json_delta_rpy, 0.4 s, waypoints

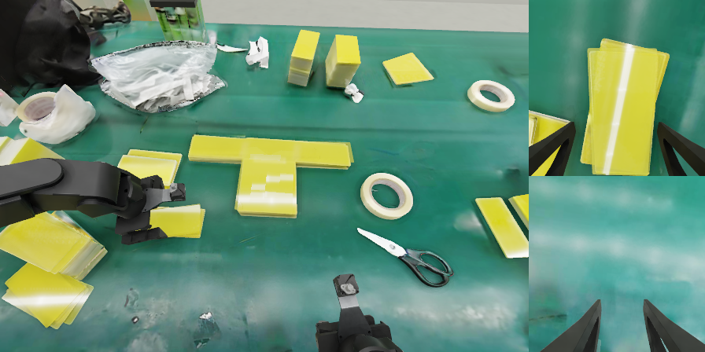R 198 -107 50, 34 4 -94, 16 -99 1, 41. L 391 243 26, 7 -24 -97, -98 -19 -2, 83. Base. Camera 220 25 525, 49 -1 -87, 3 -100 2

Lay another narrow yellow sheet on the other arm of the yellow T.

{"right": {"position": {"x": -0.1, "y": 0.0, "z": 0.1}, "rotation": {"roll": 0.0, "pitch": -0.1, "yaw": 0.1}, "grip": 0.42}, "left": {"position": {"x": -1.6, "y": -5.9, "z": -4.3}, "rotation": {"roll": -0.5, "pitch": 0.4, "yaw": -0.4}, "grip": 0.84}}
